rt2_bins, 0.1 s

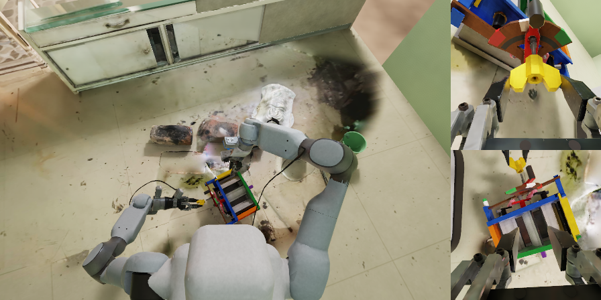R 438 -31 369, -25 23 -94, 96 17 -21, 35. L 328 133 158, 8 -93 -35, -63 -32 70, 56. Camera 46 15 1509, 41 -2 -91, 0 -100 2

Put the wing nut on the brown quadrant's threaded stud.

0 128 128 128 128 128 128 162 129 127 128 128 128 128 216
